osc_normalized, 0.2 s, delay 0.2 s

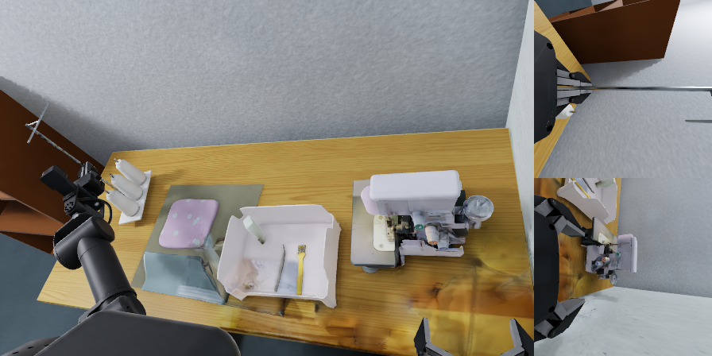R 258 -226 178, 96 13 -25, 14 -99 1, 107. L 524 765 214, 79 60 -12, 60 -80 0, 7. Camera 107 -211 823, 47 45 -76, 23 -89 -39

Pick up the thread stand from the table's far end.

[0.000, 0.000, 0.000, 0.000, 0.000, 0.000, -1.00, 0.013, -0.044, 0.039, -0.003, 0.001, -0.022, 1.00]
